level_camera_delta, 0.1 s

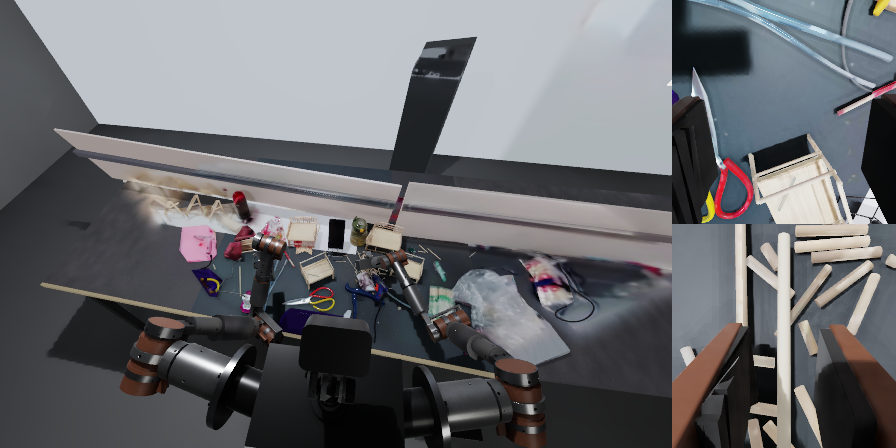R 191 1233 748, -13 85 51, 97 1 23, 19. L -239 1038 593, -4 98 20, -17 -21 96, 46. Camera 1259, 2 78 63, 100 -3 0

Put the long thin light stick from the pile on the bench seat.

R500503499500500500501 L500500500500500500499
